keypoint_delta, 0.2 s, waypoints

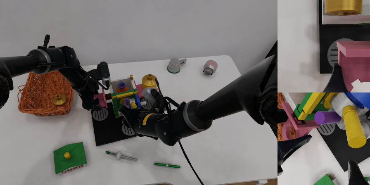R -31 552 302, -49 74 46, 71 65 -29, 20. L -151 588 407, 25 96 8, 25 1 -97, 56. Camera 695, 0 80 60, 100 0 0

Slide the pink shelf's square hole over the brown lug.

R500500500503503498497497501 L500499504490500539509501460
